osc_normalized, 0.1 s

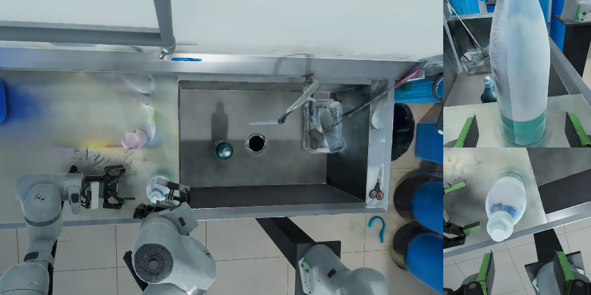R 342 332 653, -1 0 -100, -29 -96 0, 62. L 369 433 458, -8 -97 -21, -100 8 -1, 88. Camera 598 285 1506, -9 -14 -99, 0 -99 14

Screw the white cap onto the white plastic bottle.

[0.000, 0.000, 0.000, 0.000, 0.000, 0.000, -0.42, 0.000, 0.002, -0.001, 0.000, 0.000, 0.000, -1.00]
